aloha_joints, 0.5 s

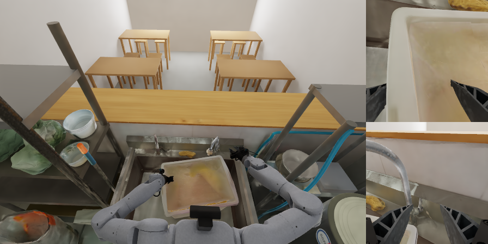R joints 7 -24 -32 -91 93 -3 0, 600 -262 472, 85 36 -39, 39 -92 0, 39. L joints 68 -26 -42 -112 -106 29 45, 423 218 293, 50 -14 -85, 2 -98 17, 83. Camera -112 74 1457, 70 3 -71, 4 -100 0
[1.186, -0.460, -0.727, -1.961, -1.846, 0.502, 0.785, 1.00, 0.119, -0.415, -0.560, -1.587, 1.625, -0.059, 0.009, 0.48]

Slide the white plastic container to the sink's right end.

[1.179, -0.531, -0.711, -2.004, -1.856, 0.488, 0.814, 1.00, 0.119, -0.415, -0.560, -1.587, 1.625, -0.059, 0.009, 0.49]
